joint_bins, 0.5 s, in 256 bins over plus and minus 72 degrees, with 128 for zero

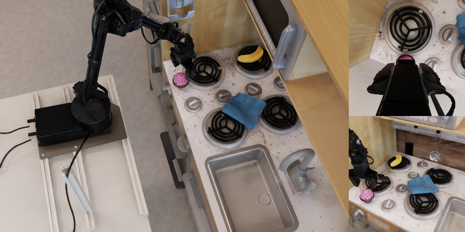R joints 26 20 33 0 30 1, 272 129 81, 12 4 -99, 43 -90 2, 48. Camera 81 -606 1148, 11 48 -87, 98 -22 0

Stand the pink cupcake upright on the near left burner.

129 128 130 128 128 128 254
